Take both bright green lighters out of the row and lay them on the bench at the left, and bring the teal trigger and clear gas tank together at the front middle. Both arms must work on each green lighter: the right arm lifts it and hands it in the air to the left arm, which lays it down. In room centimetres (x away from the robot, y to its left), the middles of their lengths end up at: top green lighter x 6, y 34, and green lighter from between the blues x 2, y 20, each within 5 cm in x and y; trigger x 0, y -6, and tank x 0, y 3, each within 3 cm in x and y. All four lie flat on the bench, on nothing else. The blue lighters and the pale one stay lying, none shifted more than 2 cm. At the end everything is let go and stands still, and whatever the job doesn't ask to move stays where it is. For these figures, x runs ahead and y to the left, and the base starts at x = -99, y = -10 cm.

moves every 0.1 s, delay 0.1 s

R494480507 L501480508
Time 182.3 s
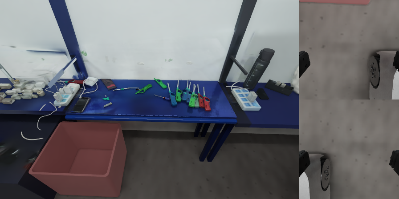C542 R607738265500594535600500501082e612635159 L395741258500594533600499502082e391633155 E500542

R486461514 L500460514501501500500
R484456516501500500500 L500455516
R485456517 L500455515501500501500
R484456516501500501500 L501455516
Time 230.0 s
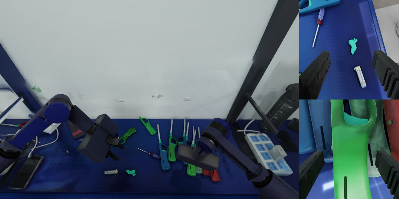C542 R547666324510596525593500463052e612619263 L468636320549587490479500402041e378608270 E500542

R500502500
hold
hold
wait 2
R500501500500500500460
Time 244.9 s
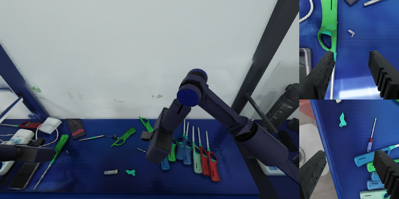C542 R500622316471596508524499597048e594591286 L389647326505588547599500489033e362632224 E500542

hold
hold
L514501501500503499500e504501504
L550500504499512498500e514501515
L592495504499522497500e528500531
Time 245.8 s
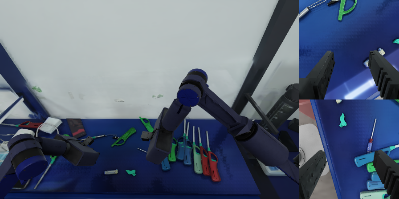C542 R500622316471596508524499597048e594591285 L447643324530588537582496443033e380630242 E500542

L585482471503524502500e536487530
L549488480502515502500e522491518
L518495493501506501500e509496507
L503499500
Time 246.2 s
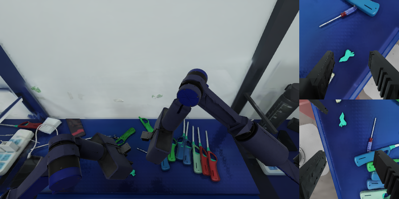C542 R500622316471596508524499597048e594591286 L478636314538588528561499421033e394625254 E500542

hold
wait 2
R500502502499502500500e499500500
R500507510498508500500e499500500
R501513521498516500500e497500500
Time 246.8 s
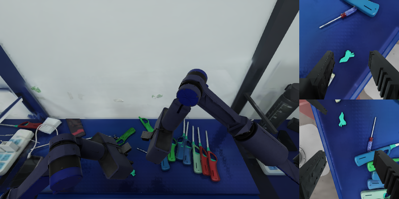C542 R500623317472596507527501596048e594591286 L478636314538588529561500421033e394625254 E500542

R503519531497523499500e496500500
R506525537496527499500e495500500
R510529541497531499500e495500500
R515533544497534499500e495500500
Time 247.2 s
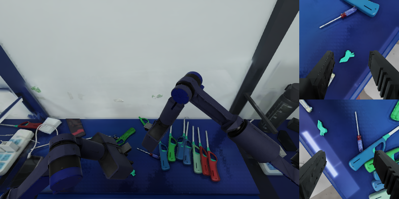C542 R502632331476596513561505579048e592590285 L478636314538588529561500421033e394625254 E500542

R520537545498536499500e494500499
R525539543499536498500e493500499
R528539539499534497500e493499500
R531537535500532497500e493499500
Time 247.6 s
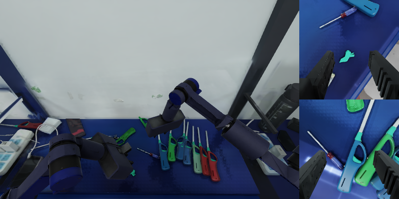C542 R511648351488597520594505534048e590590285 L478636314538588529561500421033e394625254 E500542

R531534529502529498500e495501499
R530530523502525498500e496501499
R526525517501520498500e495499500
R519518512501514498500e496499500
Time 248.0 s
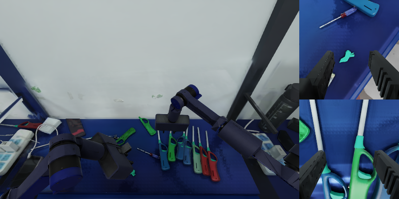C542 R524661363501597525600501492048e588590285 L478636314538588529561500421033e394625254 E500542

R511511507501508499500e498500500
R504504502501503500500e500501500
hold
hold
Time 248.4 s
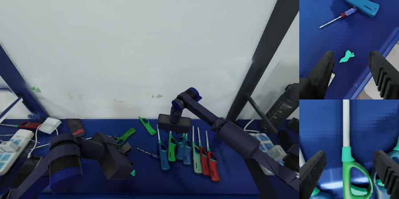C542 R528665365504596526598501482048e587590285 L478636314538588529561500421033e394625254 E500542

hold
hold
R499504502499499499490 L500501500500500500527
R499506503499498499490 L500501500500500500526
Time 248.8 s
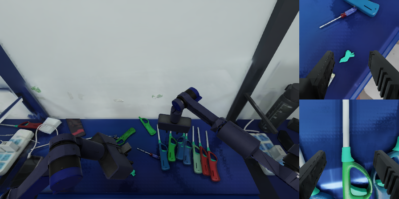C542 R528666365505597526598500482045e587590285 L478636314538588529561500421039e394625254 E500542

R498506503500498500495 L500500499500500500514
R499504503
R499505501
R499506500
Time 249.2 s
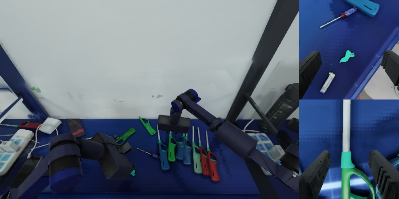C542 R528668367505597525599500484038e585589285 L478636314537588529561500421059e394625254 E500542

R500505499
R500505499
R500504500
R500504500
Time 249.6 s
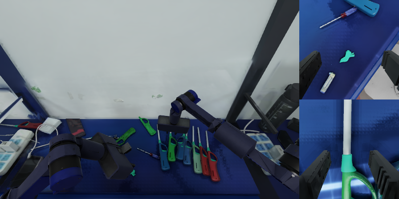C542 R528669367505596526599500484038e584589285 L478636314537588529561500421059e394625254 E500542

R500504500
R500503500
R500503499
R500503499
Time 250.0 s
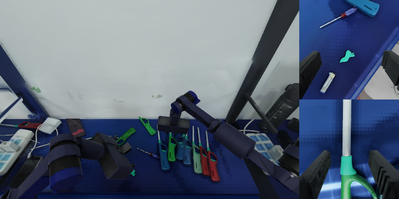C542 R528670367505596526599500484038e584590285 L478636314537588529561500421059e394625254 E500542

R500503500
R500503500
R499503500
R499503500
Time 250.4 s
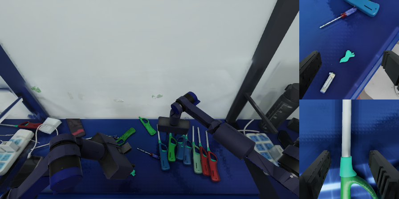C542 R528671367505596526599500484038e584590285 L478636314537588529561500421059e394625254 E500542

R500503499
R500503499
R500503500
R500503500
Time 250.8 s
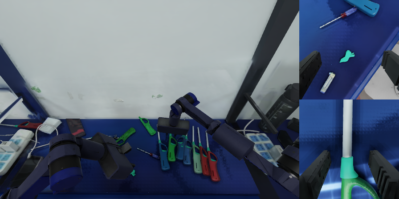C542 R528672367504596526599500484038e583590284 L478636314537588529561500421059e394625254 E500542

R500502500
R500500500
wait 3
R500499500500500500463
R500499500500500500463
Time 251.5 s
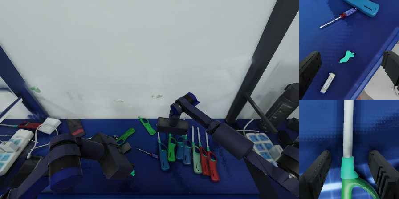C542 R527672367504596526599500484030e583590284 L478636314537588529561500421059e394625254 E500542

R500500500500500500476
R500500500500500500487
R500491500500500500487
R500482500500500500487
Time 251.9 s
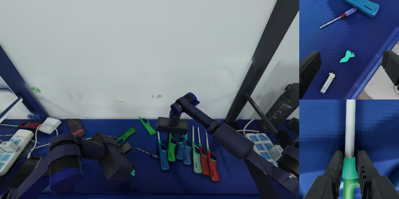C542 R528672367504596526599500484014e584590284 L478636314537588529561500421059e394625254 E500542

R494469491
R487458482
R486455480
R486454480
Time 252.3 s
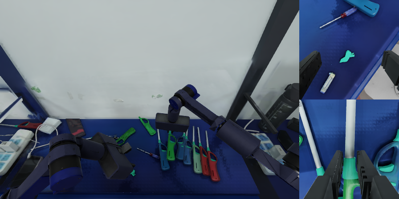C542 R524658362504596526599500484014e587589286 L478636314537588529561500421059e394625254 E500542

R493474489
R498495498
hold
hold
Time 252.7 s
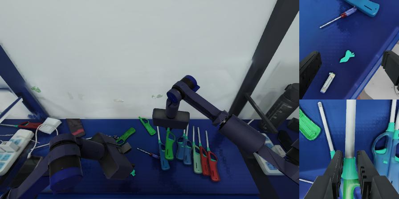C542 R522647358504596526599500484014e588586287 L478636314537588529561500421059e394625254 E500542

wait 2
R499501499e498500500
R495501496499504500490e494499500
R490502491498509501490e488498499
R484502486499512501490e484498498
R481502483499514500490e480497498
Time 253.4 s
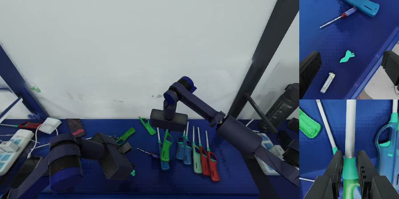C542 R519649355506597524597501474014e585586286 L478636314537588529561500421059e394625254 E500542

R479501481498516500490e477496497
R478501479499517500490e476496496
R477500477499518500490e476496495
R478500477500518500490e475495494
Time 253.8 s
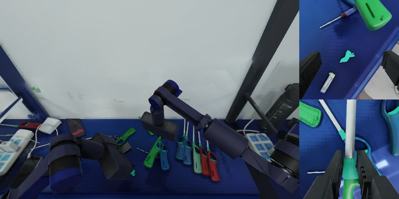C542 R510649346512597520586500449014e575585285 L478636314537588529561500421059e394625254 E500542

R479499477501518499490e477495494
R481498478500516499490e477495494
R483498481501514499490e480495494
R487498484501512499490e484496495
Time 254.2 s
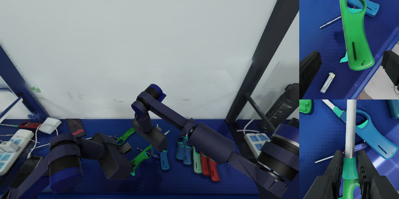C542 R502649337517597517569500428014e566582282 L478636314537588529561500421059e394625254 E500542

R490498487501509499490e488497496
R494499493501505499490e493498498
R498500497e498500499
hold
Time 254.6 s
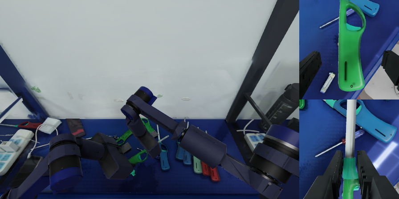C542 R499648333521597516561500421014e561581281 L478636314537588529561500421059e394625254 E500542

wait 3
R497489499
R494478497
R493474497
R494474497500499500490
